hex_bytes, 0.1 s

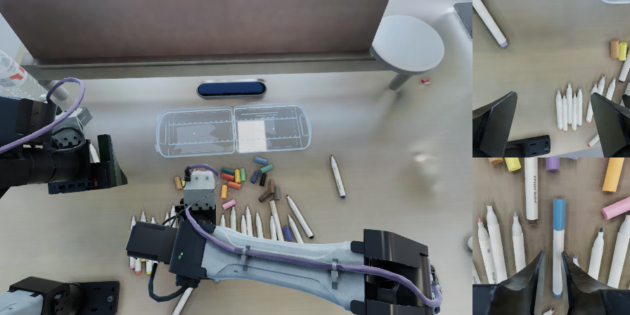R -75 618 62, -6 86 50, 100 5 3, 18. L -279 537 147, 18 92 34, 98 -21 5, 87. Camera 646, 1 94 35, 100 -1 0

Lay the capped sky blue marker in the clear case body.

800800800800800800CEB7E38028187F97F17FF000
